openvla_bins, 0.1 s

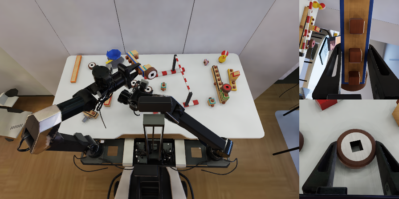R -12 -57 982, 34 -47 82, 92 33 -19, 51. L -49 -133 693, 71 -55 44, -4 -65 -75, 31. Camera 859, -2 -47 -88

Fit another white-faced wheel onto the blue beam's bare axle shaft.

131 112 128 136 120 138 27 128 128 128 128 127 128 0
